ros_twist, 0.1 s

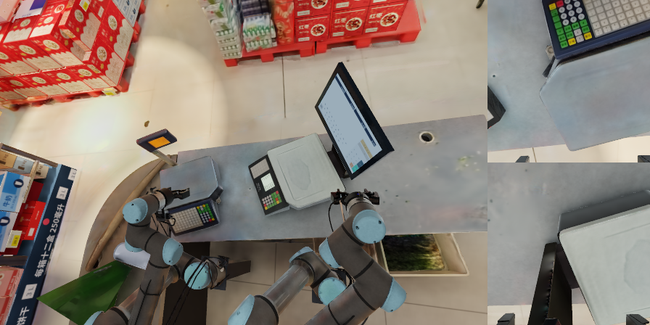R 376 -360 444, 52 -2 -86, -3 100 -4, 88. L 370 364 416, 47 0 -88, 1 100 1, 88. Camera 144 -199 1398, 33 25 -91, 9 -97 -24

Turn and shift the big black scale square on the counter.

right_twist: {linear: {x: 0.008, y: -0.017, z: 0.074}, angular: {x: -0.04, y: -0.05, z: -0.07}}
right_gripper: {position: 0.088}
left_twist: {linear: {x: 0.094, y: -0.143, z: 0.038}, angular: {x: -0.07, y: -0.13, z: -0.15}}
left_gripper: {position: 0.048}
